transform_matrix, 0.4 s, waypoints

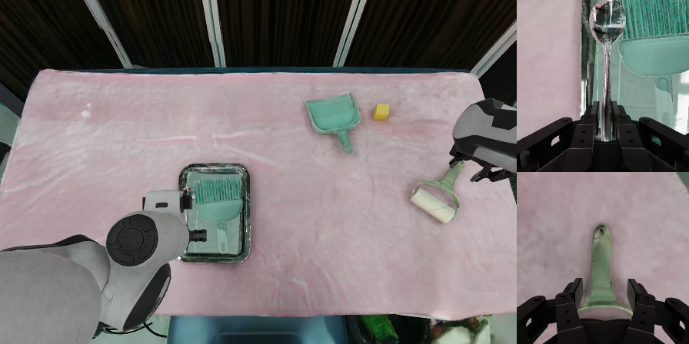R 546 -498 74, -1 0 -100, -64 -77 0, 48. L 366 180 59, 23 2 -97, 7 -100 -1, 13. Camera 204 -6 833, 39 2 -92, 3 -100 -1
right matrix: 0.770 -0.638 -0.008 0.546 -0.638 -0.770 0.001 -0.498 -0.006 0.004 -1.000 0.074; gripper: 0.048
left matrix: 0.971 0.072 0.226 0.366 0.069 -0.997 0.022 0.180 0.227 -0.006 -0.974 0.059; gripper: 0.013

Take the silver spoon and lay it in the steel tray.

right matrix: 0.774 -0.633 0.000 0.554 -0.633 -0.774 0.001 -0.503 0.000 -0.001 -1.000 0.065
left matrix: 0.971 0.066 0.229 0.367 0.062 -0.998 0.023 0.180 0.230 -0.008 -0.973 0.059; gripper: 0.000
